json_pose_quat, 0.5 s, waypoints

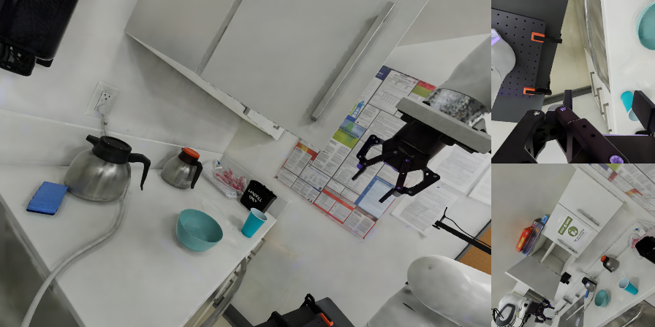R 192 170 463, 18 -15 -97, 96 24 14, 65. Camera 54 670 431, 71 -69 -15, -53 -66 53
{"arm": {"position": [0.192, 0.170, 0.463], "rotation": [0.117, 0.618, 0.777, 0.000], "gripper": 0.065}}

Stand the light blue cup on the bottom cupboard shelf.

{"arm": {"position": [0.336, 0.051, 0.385], "rotation": [-0.106, 0.683, 0.684, 0.233], "gripper": 0.089}}
